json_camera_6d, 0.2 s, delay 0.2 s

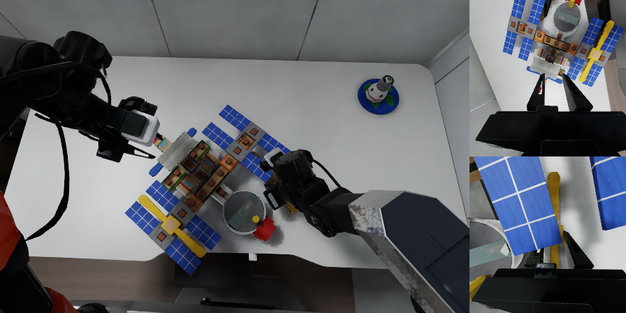R 100 66 689, -28 -11 95, 82 -54 18, 31. L -155 -20 509, 52 35 78, -31 93 -21, 32. Camera 690, 0 -32 -95
{"right": {"position": [0.100, 0.066, 0.689], "rotation": [-0.493, -0.836, -0.241, 0.822, -0.538, 0.185], "gripper": 0.031}, "left": {"position": [-0.155, -0.020, 0.509], "rotation": [0.797, 0.136, -0.588, -0.310, 0.928, -0.206], "gripper": 0.032}}

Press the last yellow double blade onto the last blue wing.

{"right": {"position": [0.119, 0.055, 0.660], "rotation": [-0.527, -0.822, -0.214, 0.817, -0.560, 0.138], "gripper": 0.000}, "left": {"position": [-0.155, -0.020, 0.510], "rotation": [0.798, 0.136, -0.588, -0.310, 0.928, -0.206], "gripper": 0.033}}
